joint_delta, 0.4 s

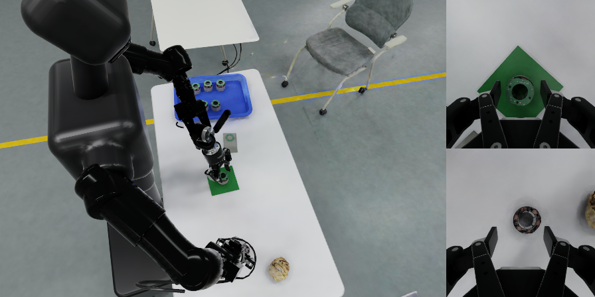R joints 54 -43 -29 75 -100 0 3, 290 -305 67, 28 25 -93, 67 -74 0, 67. L joints -58 -5 15 -66 -99 27 -28, 316 3 62, 24 -26 -93, -74 -67 0, 60. Camera 169 -536 1146, 14 52 -84, 97 -25 0

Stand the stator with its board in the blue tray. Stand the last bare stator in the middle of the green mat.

R501514504473506504517501 L514513507490523468508501
